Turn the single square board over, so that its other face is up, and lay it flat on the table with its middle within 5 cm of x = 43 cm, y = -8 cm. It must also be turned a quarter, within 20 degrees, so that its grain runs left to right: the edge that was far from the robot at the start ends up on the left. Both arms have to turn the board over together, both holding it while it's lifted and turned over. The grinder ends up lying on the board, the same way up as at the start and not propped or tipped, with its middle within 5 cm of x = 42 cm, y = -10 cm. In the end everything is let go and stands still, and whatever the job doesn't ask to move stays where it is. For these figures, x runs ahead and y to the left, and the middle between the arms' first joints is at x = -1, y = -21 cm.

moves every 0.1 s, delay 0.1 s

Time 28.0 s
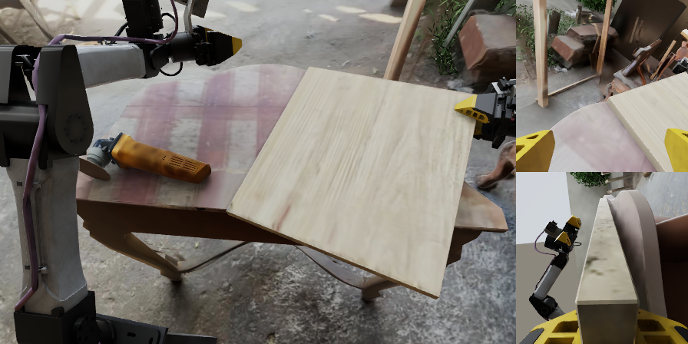C561 R591630353410513542511599493017 L479613394590524535543459419077

R527484504507506503490 L489508485511502521511
R520483503507504503490 L488509483510503521507
R515483503507503503490 L488510480508505522508
R511483503507502503490 L488512477506507523505
R511483503507502503490 L487513473504508523500
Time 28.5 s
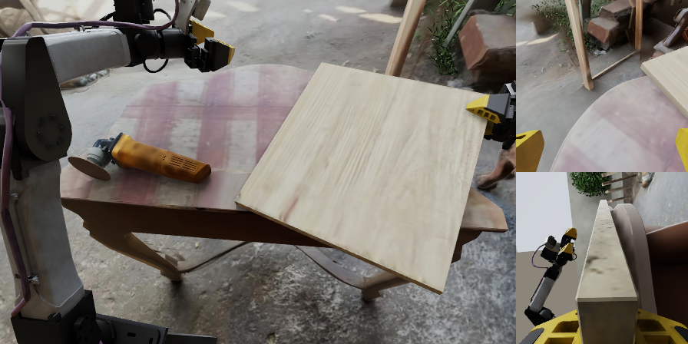C561 R596630353412513546511599493017 L471613393577544546556489418092

R511483503507501503490 L487514470502509523500
R510484503507501503490 L487515466500511523500
R509484502507501503490 L487515464499512522500
R505485502506500503490 L487515461497514522500
R500485501506499503490 L488516459496515521500
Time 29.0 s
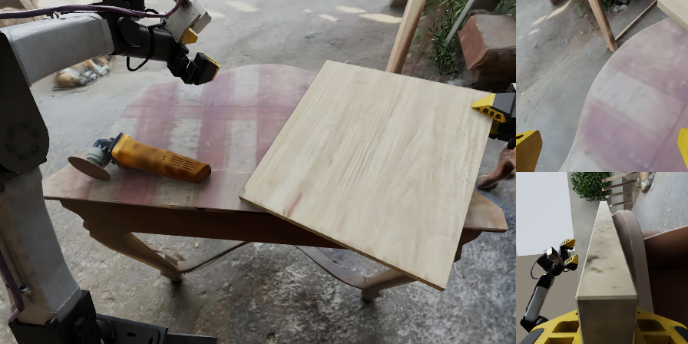C561 R599630354414513549511599493017 L462615386558566548552515416094

R496487500506498503490 L488514457494517521500
R494490499505497504490 L488514455493517520500
R494493499504497504490 L488514452491518519500
R495494498504497504490 L488514450490519518500
R495494498504498504490 L489513449489520517500
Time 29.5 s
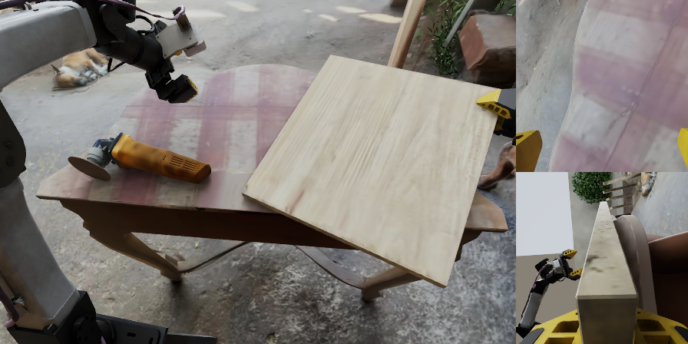C561 R600628354414513550512599495017 L451616374537584540533529410094

R495495499503498504490 L489513448488520516500
R495496499503498505490 L489512447486521515500
R496496498503498505490 L489512447485521514500
R497496498503498505490 L490511446483522512500
R497496498503498505490 L490511444482522511500
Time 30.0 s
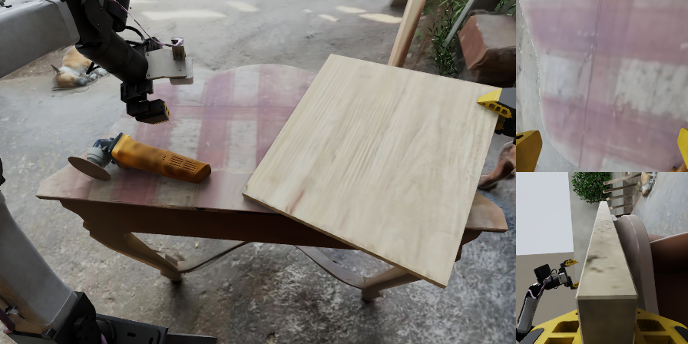C561 R600627354414513550512599496017 L441616360517595527506527404094

R498496498503498505490 L498510456485516505500
R498496498503499505490 L499510458485515503500
R498496499503499505490 L500509461485514502500
R498497499502499505490 L501509462485514501500
R498497498502499505490 L505509468486510499500
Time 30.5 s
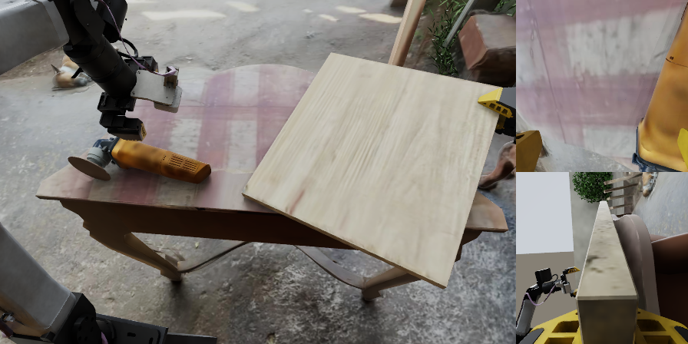C561 R600627354414512550512599497017 L434616349502599516484516403094

R498498498501499505490 L506508470487509497500
R498497498501499504490 L507508472487508496500
R498496498500499504490 L508508472487507495500
R498496498500499504490 L509508473488506495500
R498495498500499504490 L510508474488505494500
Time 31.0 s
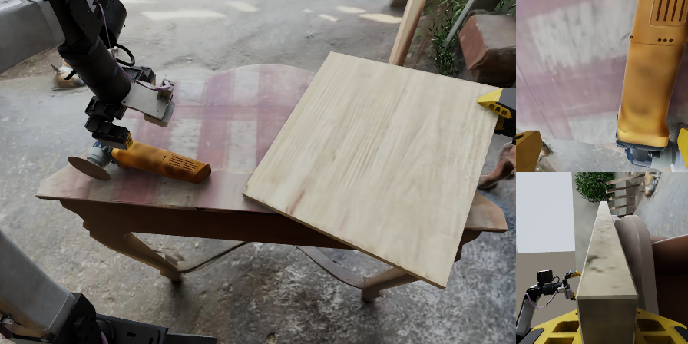C561 R600627354414511550511599498017 L430616343495599509474508404094

R498495498500499504490 L510508475488505494500
R498495498500499504490 L510508476489505494500
R498495498500499504490 L510508476489504494500
R498495498501499504490 L512508478489503493500
R498495498501499504490 L514508481490502492500
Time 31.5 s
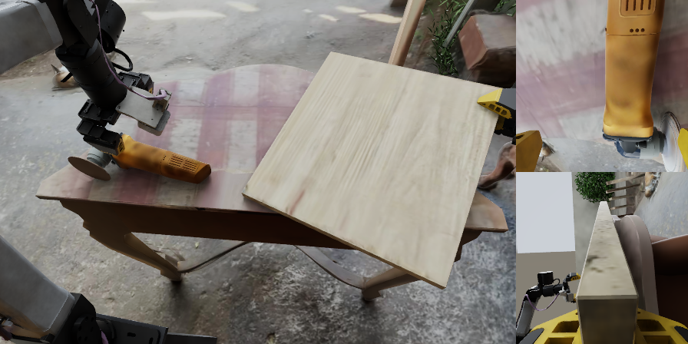C561 R600627354414511550511599498017 L428615340491599506469503405094

R498495498501499504490 L515509483491501491500
R498494499501499503490 L516509485491500490500
R498493499501499503490 L516509485491500490500
R498493499501499503490 L516509485491500490500
R498493499501499503490 L516509487492500490500
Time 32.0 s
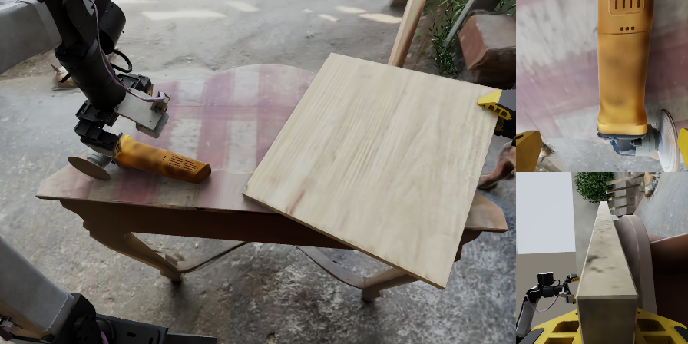C561 R600628354414511550511599497017 L428615338490599504468500405094

R498493499501499503490 L515508490494500491500
R498493499501499503490 L513507493495500492500
R498493499501499503490 L510506496497500494500
R498493499501499503490 L507505499498500496500
R498493499501499503490 L505504500
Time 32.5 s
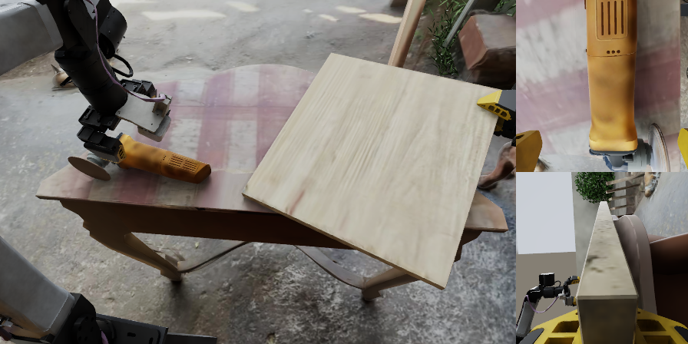C561 R600628354414511550511599497017 L431616335497600499468498405094

R498493499501499503490 L502503501
R498492499502499503490 L500502501
R498492499502499503490
R498492499502499503490
R499490500502498503490
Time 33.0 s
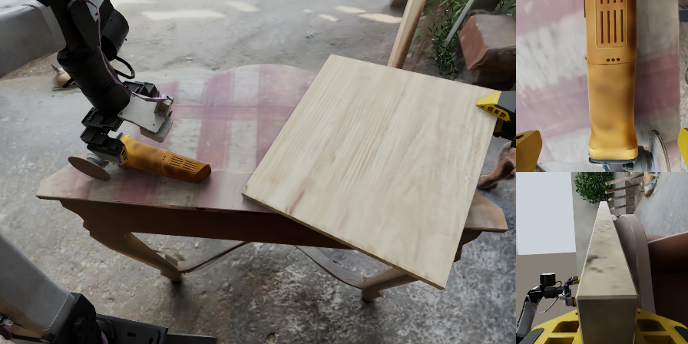C561 R600629354414511550511599496017 L432617335499600497468497405094

R499489500503498503490
R499489500503498503490
R499489500504498503490
R500492499503499504490
R500496498503499504490
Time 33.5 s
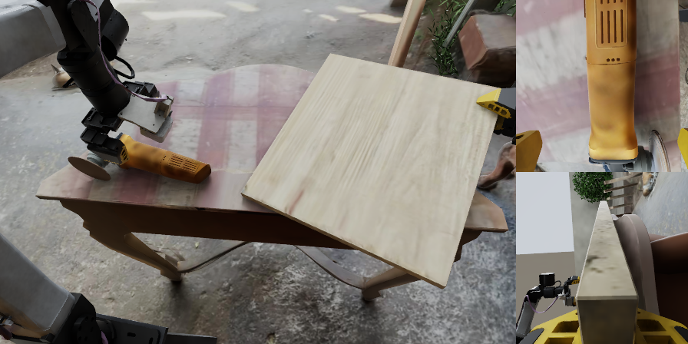C561 R599627354414512550512599496017 L432617335499600497468497405094

R500497498502499504490
R500497498502499504490
R500497498502499504490 L496514499
R500497499502499504490 L493528496500499500500
R500498499502499505490 L492540495500499500496
